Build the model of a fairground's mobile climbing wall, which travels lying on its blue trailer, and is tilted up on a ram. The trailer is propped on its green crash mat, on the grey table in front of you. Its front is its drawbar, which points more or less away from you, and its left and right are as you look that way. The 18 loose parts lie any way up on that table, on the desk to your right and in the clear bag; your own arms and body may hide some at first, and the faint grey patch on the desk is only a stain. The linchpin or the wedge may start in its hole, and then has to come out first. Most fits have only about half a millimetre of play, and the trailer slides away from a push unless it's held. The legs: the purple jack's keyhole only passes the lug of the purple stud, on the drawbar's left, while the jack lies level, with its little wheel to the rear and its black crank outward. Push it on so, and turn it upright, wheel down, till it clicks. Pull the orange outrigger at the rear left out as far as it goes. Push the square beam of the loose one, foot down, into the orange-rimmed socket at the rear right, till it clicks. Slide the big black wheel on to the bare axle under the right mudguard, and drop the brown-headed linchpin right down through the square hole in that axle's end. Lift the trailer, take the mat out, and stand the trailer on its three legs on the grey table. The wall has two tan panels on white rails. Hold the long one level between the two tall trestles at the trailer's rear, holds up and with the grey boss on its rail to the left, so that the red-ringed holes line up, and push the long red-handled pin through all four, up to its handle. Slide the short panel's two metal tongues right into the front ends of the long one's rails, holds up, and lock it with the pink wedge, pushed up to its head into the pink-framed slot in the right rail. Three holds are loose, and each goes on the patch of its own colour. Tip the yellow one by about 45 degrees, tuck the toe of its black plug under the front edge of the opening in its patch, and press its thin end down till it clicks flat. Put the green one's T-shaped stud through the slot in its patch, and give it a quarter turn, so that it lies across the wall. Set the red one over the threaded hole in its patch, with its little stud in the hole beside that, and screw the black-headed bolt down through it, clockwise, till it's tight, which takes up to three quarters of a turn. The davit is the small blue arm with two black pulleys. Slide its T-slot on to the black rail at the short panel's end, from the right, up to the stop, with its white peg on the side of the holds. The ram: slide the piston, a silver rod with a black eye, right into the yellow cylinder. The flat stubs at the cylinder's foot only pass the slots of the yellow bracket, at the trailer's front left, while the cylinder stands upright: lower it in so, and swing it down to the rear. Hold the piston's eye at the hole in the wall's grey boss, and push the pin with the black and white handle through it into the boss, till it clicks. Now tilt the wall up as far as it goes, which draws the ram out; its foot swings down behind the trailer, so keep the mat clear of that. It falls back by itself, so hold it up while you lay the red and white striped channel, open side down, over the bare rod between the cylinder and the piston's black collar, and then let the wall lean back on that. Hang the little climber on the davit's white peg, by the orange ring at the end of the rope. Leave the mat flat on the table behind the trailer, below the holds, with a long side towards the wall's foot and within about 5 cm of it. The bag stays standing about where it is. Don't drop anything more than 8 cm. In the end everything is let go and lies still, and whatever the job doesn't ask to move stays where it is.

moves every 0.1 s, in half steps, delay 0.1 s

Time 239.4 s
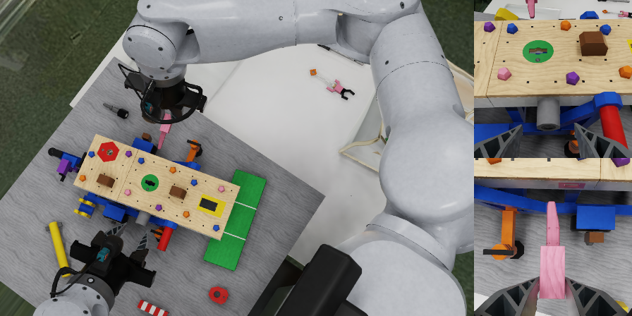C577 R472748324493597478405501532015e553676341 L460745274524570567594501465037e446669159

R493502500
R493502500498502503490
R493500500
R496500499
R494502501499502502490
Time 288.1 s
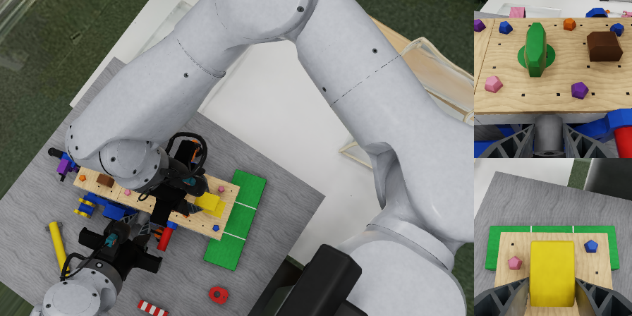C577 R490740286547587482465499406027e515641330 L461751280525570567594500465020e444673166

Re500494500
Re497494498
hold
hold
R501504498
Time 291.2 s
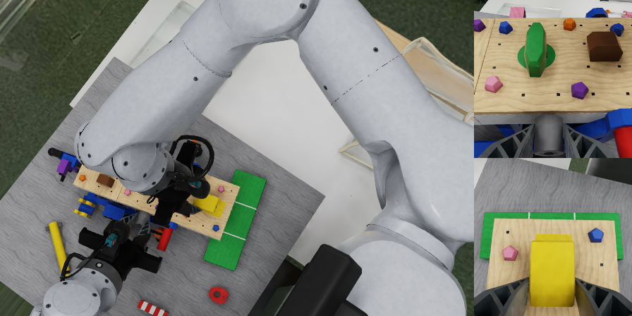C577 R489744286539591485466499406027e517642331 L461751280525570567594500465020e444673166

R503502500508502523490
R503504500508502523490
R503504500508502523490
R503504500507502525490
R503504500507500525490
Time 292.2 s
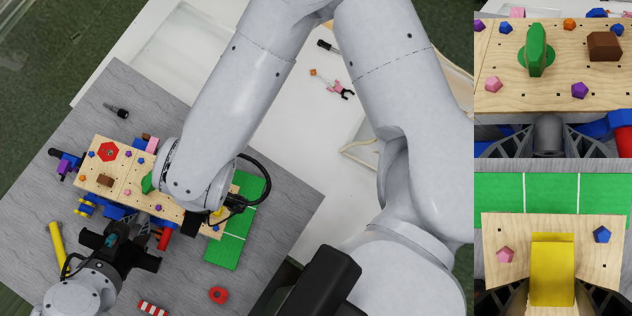C577 R490745285498600500467499406027e530640339 L461751280525570567594500465020e444673166

R506506499507502525490e522518511
R506506499506502522490
R506508499508502520490
R506508499508502520490
R506506499503500512490
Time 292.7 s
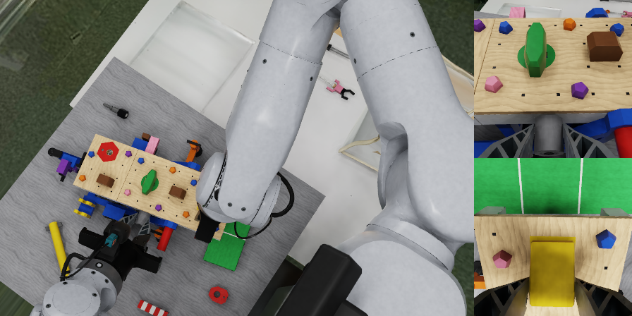C577 R490745285476597507466499406027e533642341 L461751280525570567594500465020e444673166

R506506499
R504506501
R504506501
R503506500
R503506500
R504506501
R504506501
R503506500
R503506500
R504506501
R504506501
R503506500
R503506500
R504508501
R504510501500500503490
R503510500
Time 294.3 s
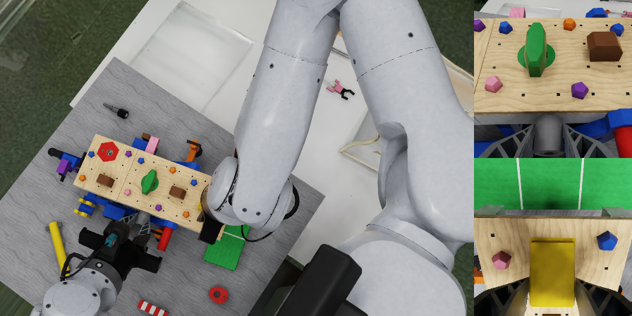C577 R490745285472596508467498406027e533643341 L461751280525570567594500465020e444673166

R504512501
R504514501500502500490
R504514501
R506512499
R506512499
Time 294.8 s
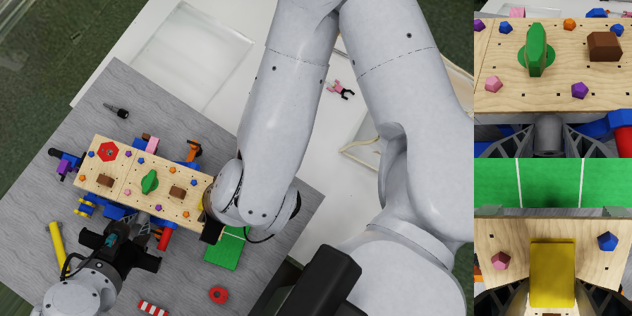C577 R490746285470595509467498406028e533644341 L461751280525570567594500465020e444673166

R504512501
R504512501
R506512499
R506512499
R506512499
R506512499
R506512499
R504512501
R504512501
R506512499
R506510499
R503508500498500499514 L500500500500498500514
R503506500498500499509 L500502500500498500508
R502502501500500497506 L499500502500500500506
R502498501 L494490508
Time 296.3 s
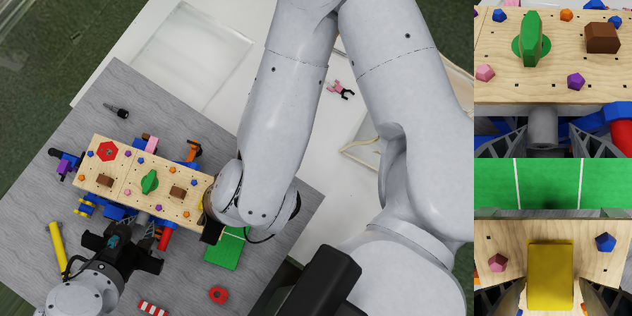C577 R490747285470595508467498406036e533644341 L462752279525571566594499466028e445673165

L494490508
L496488509
L496488509
L496488509
L495488511
L495488511
L494490508
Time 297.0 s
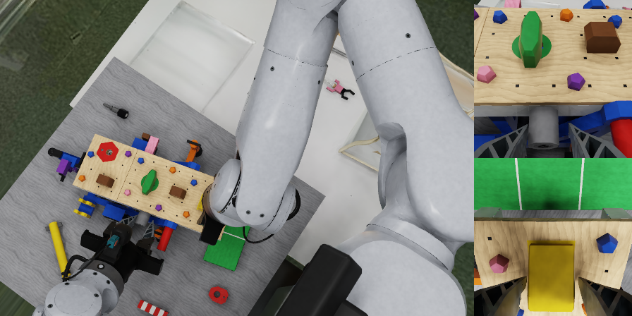C577 R490746285471595509467498406036e533644341 L462752279525571566594499465028e444673166

L495490506
L495492506
L495492506
L495492506
L495492506
L495492506
L495494506
L498496503
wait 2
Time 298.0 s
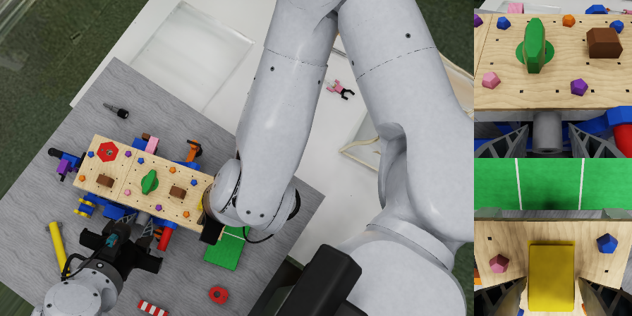C577 R490746285471595509467498406036e533644341 L462751280525571567594500465028e444673165

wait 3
R504484498 L496488492
R510470497 L491480481
R506454477496500495506 L479468468
R507446460494502488506 L470460459
R495460418489504475510 L435458450500498507500
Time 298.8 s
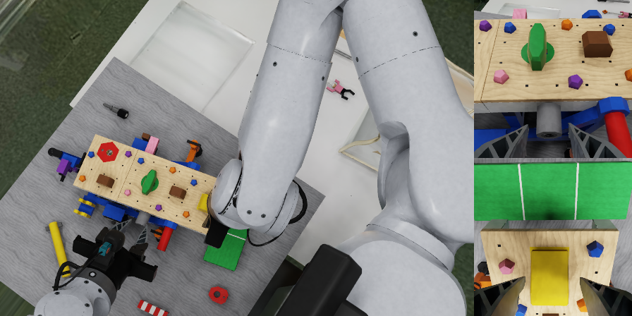C577 R494741282477597508465499406039e532642340 L459746275525570567594500465028e445669161

R493478384482506460507 L408458443500496510500
R485530381481502462500 L401462446502496511500
R487574395483502465500 L406468449500496510500
R498596410486502468500 L429476461499496509500
R497596419488502472500 L445480470500496507500
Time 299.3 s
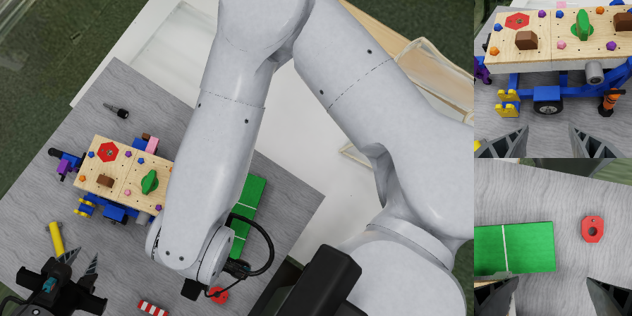C577 R494746258510599495459499409047e513651328 L440737263519571567594507467028e449660151

R500576438491502479500 L475490484
R500556453493502485500e483564463 L487498493
R502528474496502492500e494538481
R499510487
R495500496
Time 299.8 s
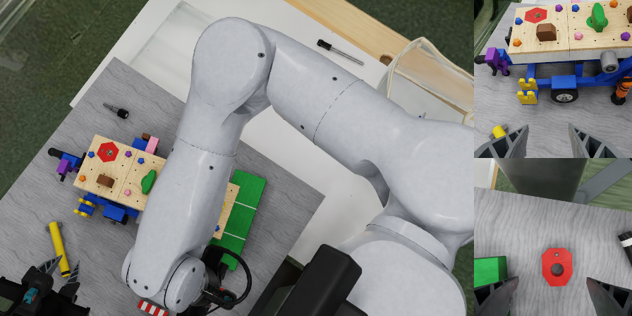C577 R494760247524596489458501409047e506665318 L435735260516572568594509468028e450659149

R495500496
R495500496
R497498498
R497498498
R497498498
R495500496
R495500496
R496500499
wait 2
R497504498499494502500
R498508499499488502500
R502526497500492500500
R505542496
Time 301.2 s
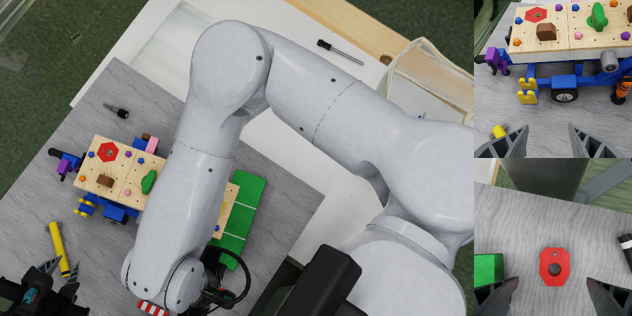C577 R494762247524596490462500408047e505666317 L435735260516572568594509468028e450659149

R509546494
R511544495
R508532496
R507520497
R502512497
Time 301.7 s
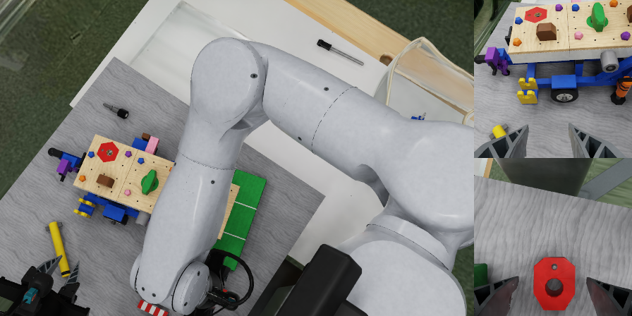C577 R496771246525596490462500407047e505671315 L435735260516572568594509468028e450659149

R501508498
R501504498
hold
R498502499500500500460
R498500499500500500460
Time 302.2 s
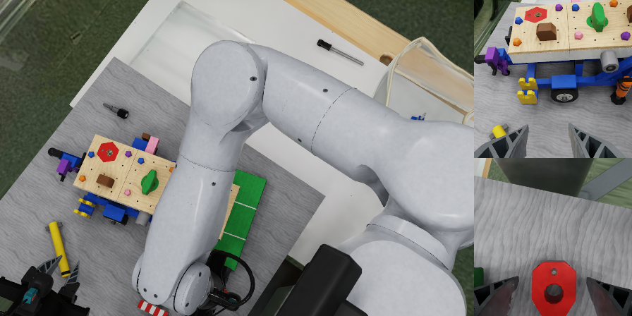C577 R496772246525596490462500407040e505672314 L435735260516572568594509468028e450659149

R498500499500500500467
R500500500500500500473
R500500500500500500473
R500500500500500500473
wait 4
R500486500 L500496500509504501505
R500470500 L500492497518508503505
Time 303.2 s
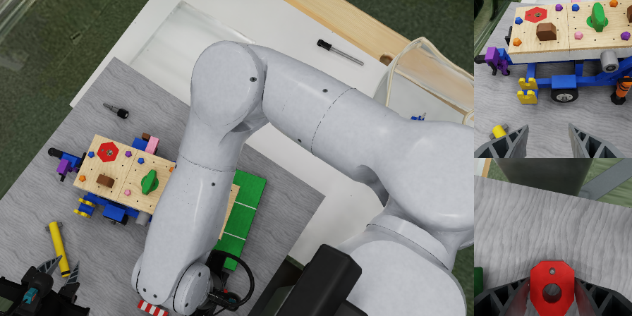C577 R496772246525596490462500407028e506671315 L435734260517571569594510467029e450659149

R489452502499500504490 L498490489525510506506
R484440505497498508490 L499488487533514506500
R445430517484496523490 L498486486539516508506
R409426530474494536490 L497486483541516508505
R391426545471494543490 L497484483541516508506
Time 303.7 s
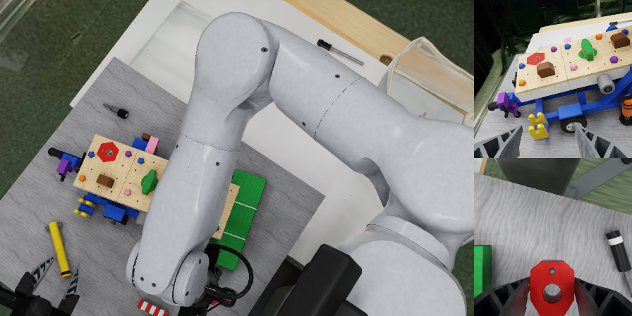C577 R490759247515597482466488407028e509664321 L435729260524548585587528460038e453659147

R391428545470494545490 L496486485541516508500
R393428546470494542490 L498486489540516507506
R391428545470494542490e571494549 L500490490535514506500
R389428548471496543490e566506538 L499494494526510504500
R393432546470496542490 L501498496518508503500
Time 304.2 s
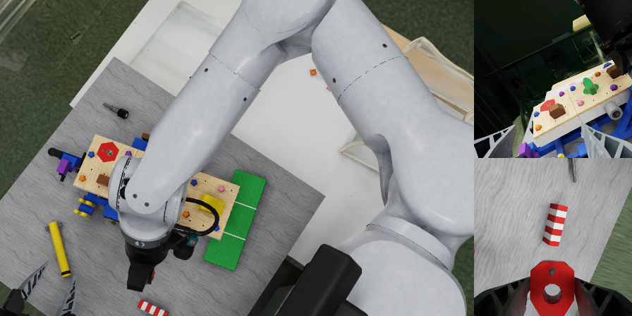C577 R459738256478585452490449415028e524657336 L435723257536516592578549462046e452664149

R403438541470496538490 L500498497509504501500
R413444541474496533490 Le507514497
R435458532482498524490 Le509512494
R450470525487500518490
R475486511493498510490
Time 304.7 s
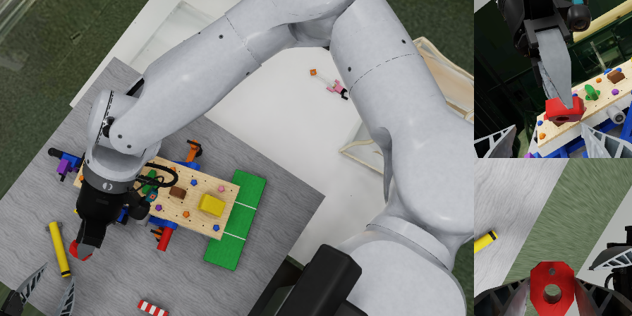C577 R439725263460564435510432427028e531659339 L435723257537512592577551462046e452667150

R491498506
hold
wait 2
L505502511
L508502523502502501500
L516500536503504502500
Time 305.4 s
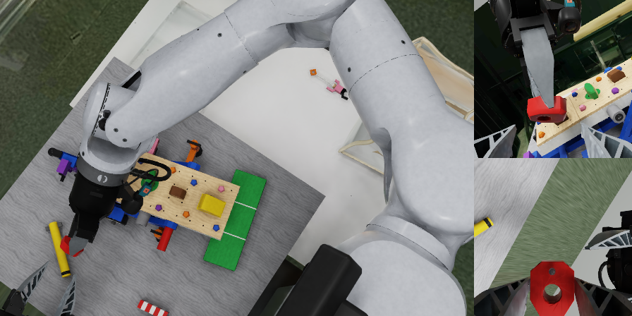C577 R438724264459563434511432428028e531660339 L435723258537513592577551462046e451667151

L516500543503504502500
L514498535
L510498524
L505498514e506516502
L504498508e508514499
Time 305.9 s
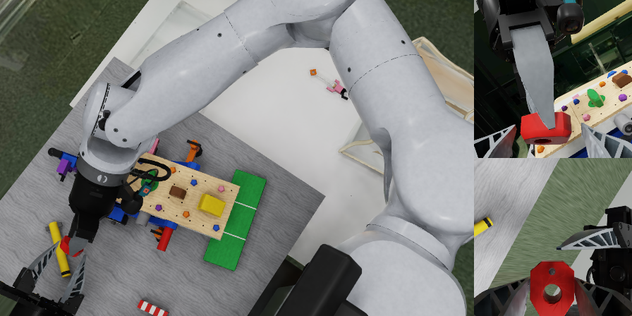C577 R438724264459563434511432428028e531660339 L438724265539512591575553461046e450670154

L505500504
L503500502
L502498501500500500460
L502498501500500500460
L503498500500502500466
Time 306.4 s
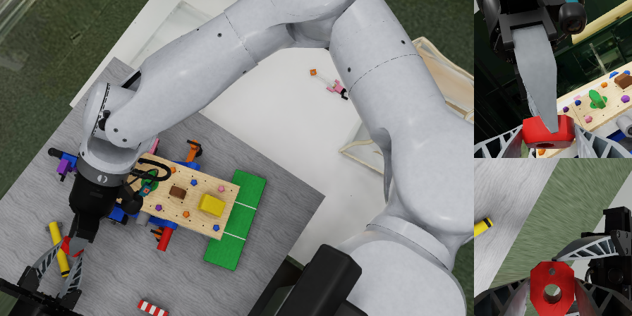C577 R438724264459563434511432428028e531660339 L438724266539512591576553461035e451672154

L503498500500502500466
L503498500500500500466
hold
hold
hold
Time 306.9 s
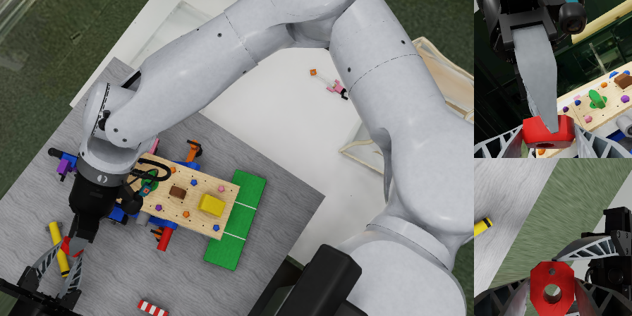C577 R438724264459563434511432428028e531660339 L438724266539512591576553461035e451672154

hold
R500500500500502500514
R500500500500502500509
R502500501500500500507
hold
hold
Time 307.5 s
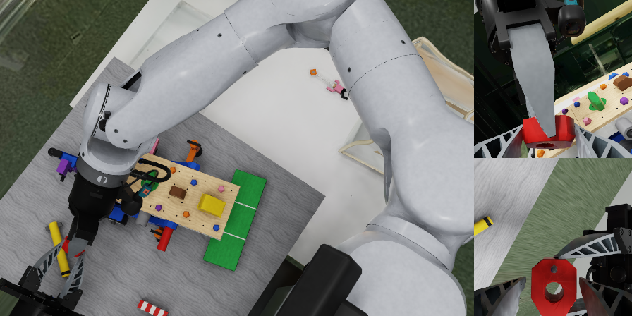C577 R438724264459563434511432428037e532659339 L439724266539512591576553461035e451672154

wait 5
R506492509
R512482521
R515470541
R517464555
R501486594497504500500 L501498508503506512490
R483510626 L503496517506512522490
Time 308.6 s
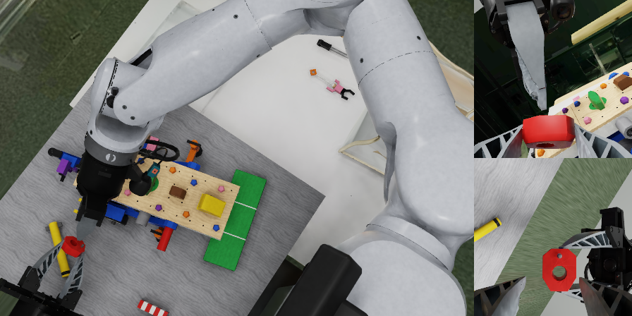C577 R442719272460563433512431428037e537657342 L439724266539512591574554460035e451672154

R474526644498508499500 L502488528511518535490
R478528640498508499500 L503486534514522545490e497528525
R481528629498508499500 L504480542517524552490e496532529
R480526614500506497500 L507482545517526555490
R485520583e467492488 L506480546519528556490
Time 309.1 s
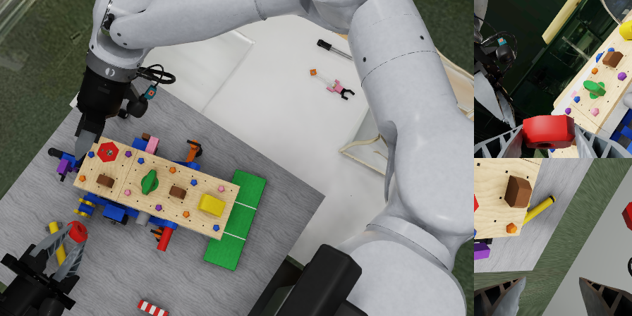C577 R437725308458561433509429430037e538657342 L441723274551523583533583456035e448676161

R485514561e468490489 L503478547519528556490
R489506532 L507484545518530557490
R493500510 L505492541514532562490
R497498498 L509494546516530556490e483498540
L509498546519528556490
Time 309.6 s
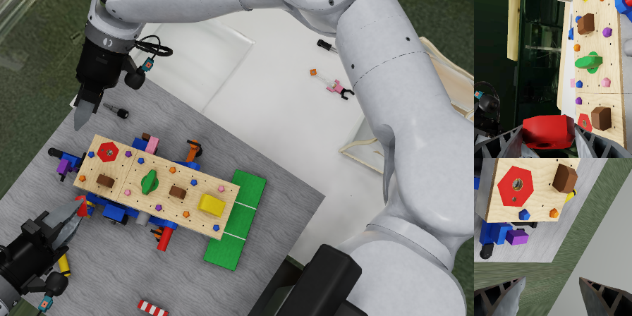C577 R436727316458562434507430429037e533656340 L442721283555539574480592466035e442672170

L509508546518528557490
Re493484500 L510510547517530555490
Re491480499 L512516548517530555490e483482540
L508522547518528557490e483476537
L510532541517530559490
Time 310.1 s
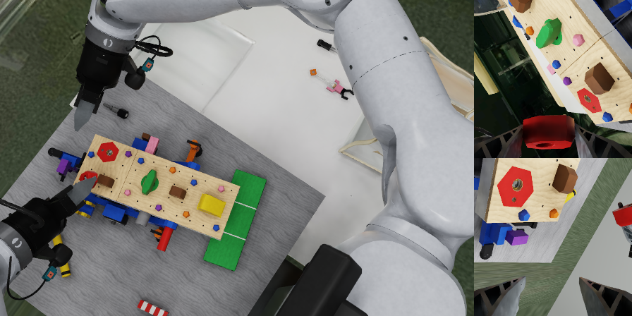C577 R436727316458562434507430429037e532655340 L443726294548556567430571491035e439672179

L514534545516530556490
L516538543515530555490
L516536543516530556490
L512534541515528551490
Re494486498 L513532537513526547490
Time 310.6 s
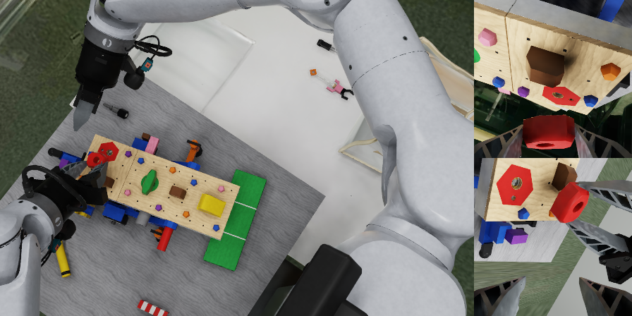C577 R436726316457562434508430429037e532654340 L444737306531569565405520524035e438671188

Re494484498 L509524529510518537490
L511516523508514526490
L508506513505508514490
L504500505
L500496503
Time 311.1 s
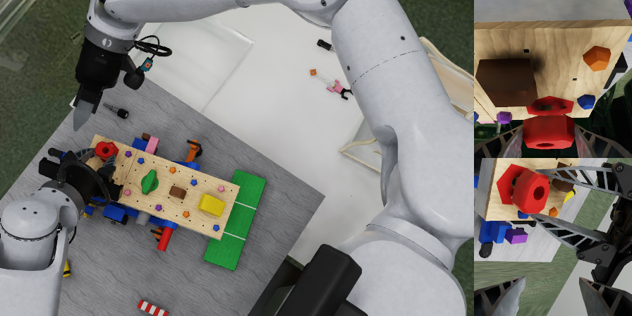C577 R436726316457562434508430429037e531652340 L445741310523571567406499534035e437671192

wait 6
L499504502497498498490
L499510502495498496490
L499510502495498496490
L500508500
hold
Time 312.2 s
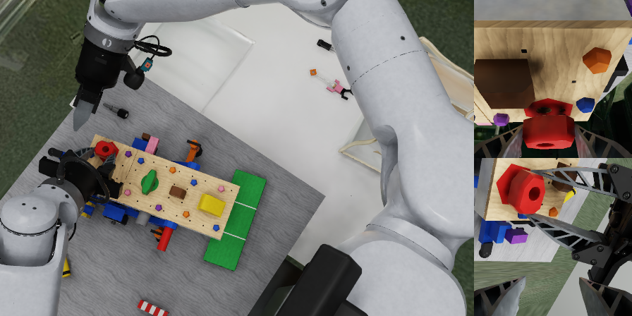C577 R436726316457562434508430429037e531652340 L445742311523572565406501533035e437671193

hold
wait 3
L501506498
L500510500
L500512500
L501512498
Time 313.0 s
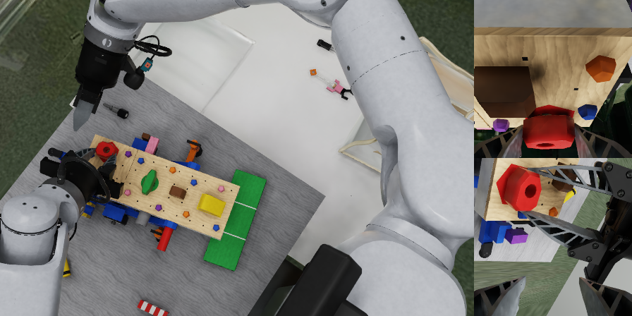C577 R436726316457562434508430429037e531652340 L445744310524572565406501533035e438672194

L501508498
L500504500
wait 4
L500502497500500500514
L500502497500500500512
L498502499500500500510
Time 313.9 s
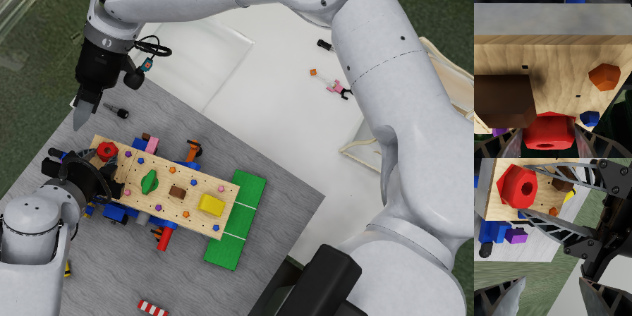C577 R436726316457562434508430429037e531652340 L446745310524572565406501533040e438672194

hold
hold
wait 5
R504514508506506495500 L497490493
R508528516515510489500 L495484489
R517544525524514480500 L492476480
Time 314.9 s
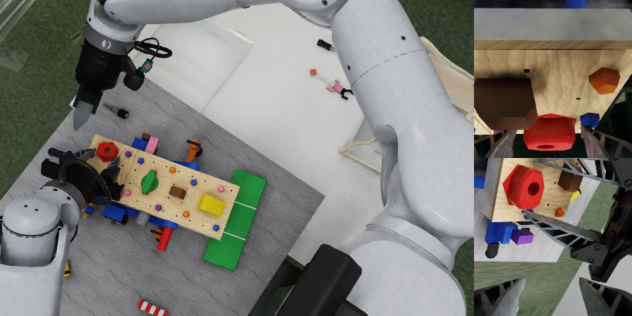C577 R436730317457567439502434425037e531652340 L445744309524572565406501533045e438671192

R521554532532520476500 L490472473
R526564536537522473500 L489474477
R529568538538522471500e483482493 L492480484
R527570537539522469500e466484485 L497490490
R524568535542520469500 L498498496
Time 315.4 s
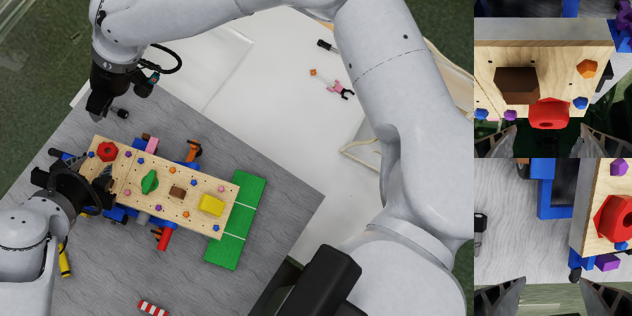C577 R441745327466589471474461412037e530650340 L443739305524572565406501533045e437669188

R521562530538518471500
R520560524534518473500
R516550519527514480500
R512538511518508486500
R506520505509504491500
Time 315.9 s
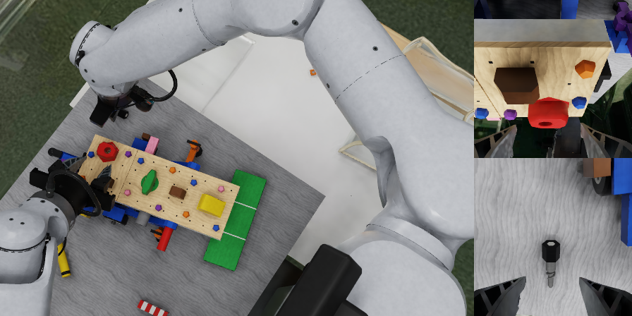C577 R446759335485599504454497411037e520651334 L443738305524572565406501533045e437669187

R503508500
hold
R503502502
R503504502
R502502501
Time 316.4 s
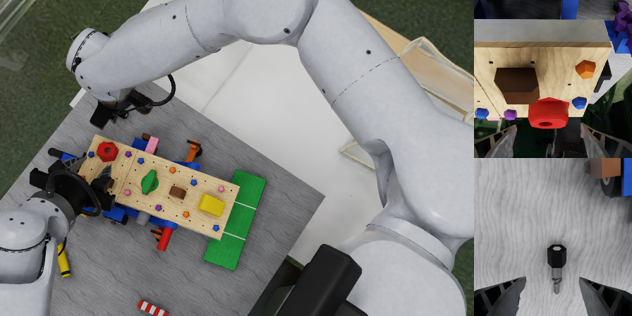C577 R447760336488599506453500412037e518652332 L443738305524572565406501533045e437669187

hold
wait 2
R501510498
R500520497
R498534496
R497542498
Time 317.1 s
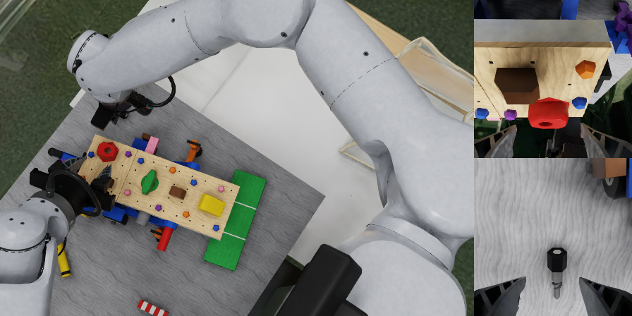C577 R446763336488599506453500412037e517654332 L443738305524572565406501533045e437669187

R497544498
R497542498500498500500
R498530499
R501522498
R500512500
